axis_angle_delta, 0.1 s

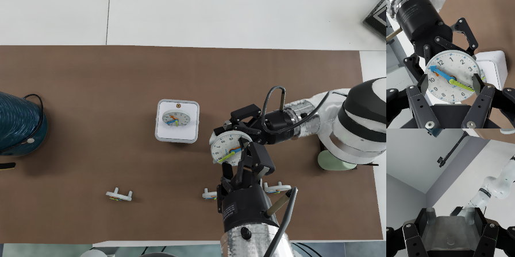R 489 -59 342, -30 95 2, -74 -22 -64, 69. L 468 -86 376, 67 -5 -74, -68 36 -64, 73. Camera 467 7 765, 14 -1 -99, 0 -100 1

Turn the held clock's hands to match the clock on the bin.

right gripper: 4.8
left position: -0.1 0.3 -0.1; rotation: 0.82 0.49 -0.31 1.2; gripper: 8.5
